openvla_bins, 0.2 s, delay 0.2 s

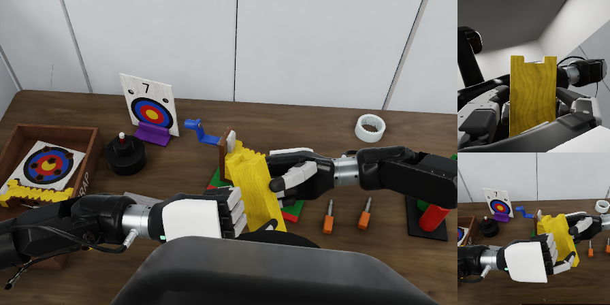R 44 45 647, -67 16 -72, -74 -8 67, 55, tips -5 102 187, -5 176 181, -14 122 115, -33 124 111, -52 128 109. L 31 96 639, 72 -14 68, 69 23 -69, 74, tips 10 94 185, 8 186 179, 17 123 114, 36 124 110, 55 128 108. Camera 815, 0 -61 -79

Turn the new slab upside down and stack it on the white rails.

128 128 128 128 128 128 92 128 128 128 128 128 128 128 128 128 128 128 128 128 128 128 131 126 131 128 128 128 197 128 128 128 128 128 128 128 128 128 128 128 128 128 128 128
